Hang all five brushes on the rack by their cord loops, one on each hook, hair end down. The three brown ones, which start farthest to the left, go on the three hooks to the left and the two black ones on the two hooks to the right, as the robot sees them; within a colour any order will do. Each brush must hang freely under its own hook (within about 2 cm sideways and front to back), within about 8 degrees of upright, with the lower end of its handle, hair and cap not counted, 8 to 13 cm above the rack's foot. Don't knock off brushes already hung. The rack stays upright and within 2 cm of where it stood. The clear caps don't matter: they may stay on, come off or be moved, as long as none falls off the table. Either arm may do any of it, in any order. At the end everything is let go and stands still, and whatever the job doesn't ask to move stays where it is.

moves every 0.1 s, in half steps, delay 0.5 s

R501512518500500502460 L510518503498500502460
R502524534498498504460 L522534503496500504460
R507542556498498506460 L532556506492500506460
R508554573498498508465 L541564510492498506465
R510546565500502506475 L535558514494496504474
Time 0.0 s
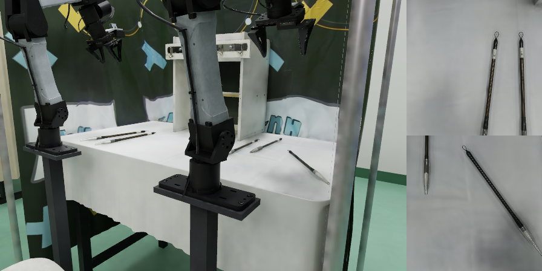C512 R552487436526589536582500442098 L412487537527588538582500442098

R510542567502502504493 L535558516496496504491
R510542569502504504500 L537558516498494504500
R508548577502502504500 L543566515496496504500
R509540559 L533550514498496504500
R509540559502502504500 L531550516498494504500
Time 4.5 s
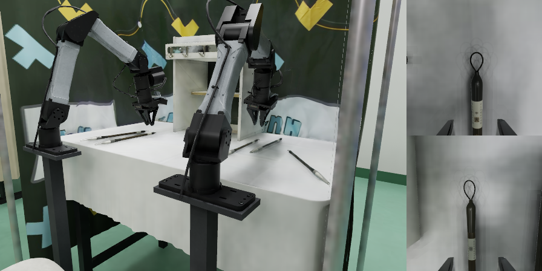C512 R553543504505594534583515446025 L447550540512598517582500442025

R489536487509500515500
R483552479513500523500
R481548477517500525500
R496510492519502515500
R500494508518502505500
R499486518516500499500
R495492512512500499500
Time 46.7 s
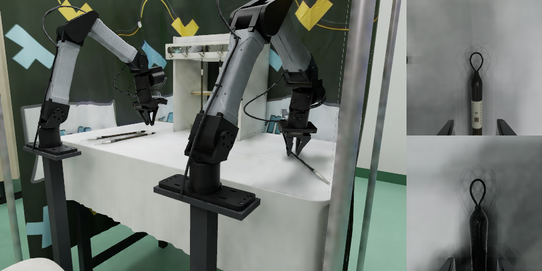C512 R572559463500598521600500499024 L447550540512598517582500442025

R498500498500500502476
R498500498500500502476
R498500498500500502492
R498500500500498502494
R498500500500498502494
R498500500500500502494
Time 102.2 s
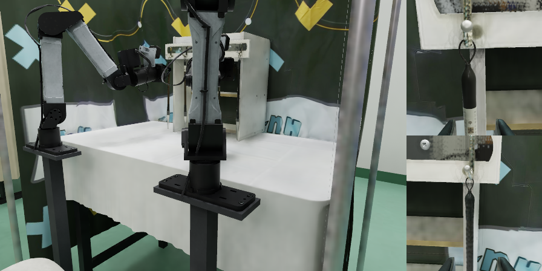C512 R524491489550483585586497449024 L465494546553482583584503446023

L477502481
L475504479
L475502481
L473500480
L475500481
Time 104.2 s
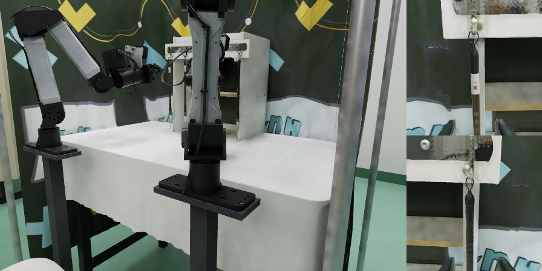C512 R524491489550483585586497449024 L456494534552480583585501447023

hold
hold
hold
hold
hold
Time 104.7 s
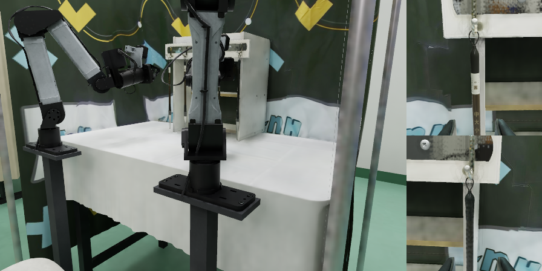C512 R524491489550483585586497449024 L456494534552480583585501447023

hold
hold
hold
hold
hold
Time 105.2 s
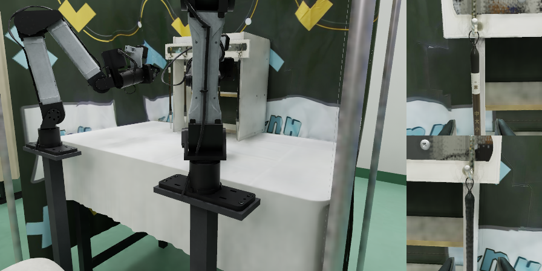C512 R524491489550483585586497449024 L456494534552480583585501447023

hold
hold
hold
hold
hold
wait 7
done
